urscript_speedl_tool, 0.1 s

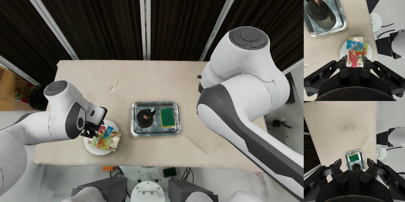R 182 571 223, 0 100 0, -15 0 -99, 85. L -246 762 162, 11 98 -17, -30 -12 -95, 49. Camera 876, 0 93 37, 100 0 0

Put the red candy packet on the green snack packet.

speedl(in_tool([0.000, 0.000, 0.000, 0.00, 0.00, 0.00]), a=5) # right
rq_move(0) # right
speedl(in_tool([0.020, 0.027, 0.089, 0.00, 0.00, 0.00]), a=5) # left
rq_move(138) # left
